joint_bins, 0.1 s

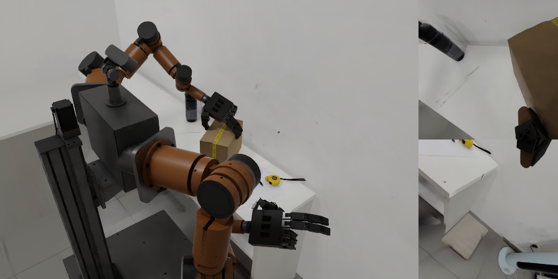R joints 85 -99 54 69 -105 -126 -43, 336 -542 194, 78 2 -63, -2 100 1, 150, tips -94 -46 167, -184 -207 115, -161 -231 111, -37 -90 43, -19 -109 35. L joints -38 61 -140 103 -14 -17 90, 522 170 185, 6 33 -94, 87 -48 -11, 120, tips -84 47 165, -165 189 124, -134 207 132, -37 90 42, -18 109 35. Camera -448 -1066 1190, 49 67 -56, 81 -59 0

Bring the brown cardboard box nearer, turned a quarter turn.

128 128 128 128 128 128 128 255 128 128 128 128 128 128 128 128 128 128 128 128 128 128 128 133 121 123 121 139 149 130 198 128 128 128 128 128 128 128 128 128 128 128 128 128 128 128
